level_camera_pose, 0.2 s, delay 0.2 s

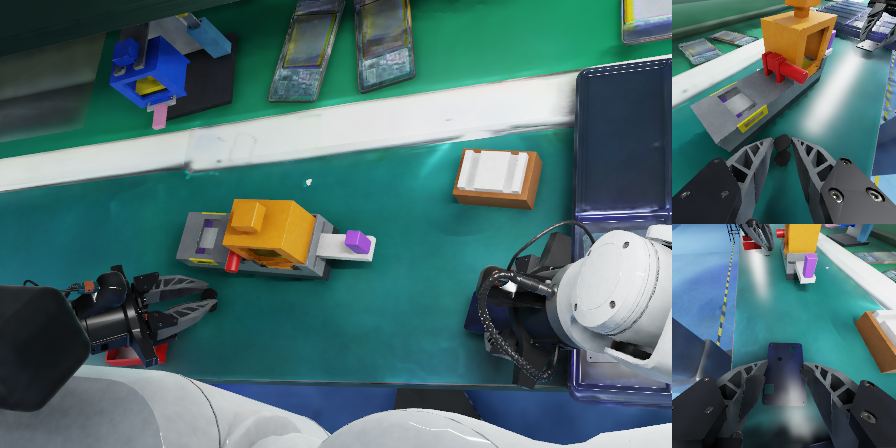R -200 791 249, -66 71 25, 35 0 94, 44. L -587 791 329, 65 67 36, 49 0 -87, 21. Camera 817, -41 82 41, 89 45 0
R450698312434571525535500594044 L353698332565567536549500413021

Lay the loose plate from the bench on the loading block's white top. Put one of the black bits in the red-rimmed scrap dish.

R450690313434570525535499594000 L353690332565567536549500413000
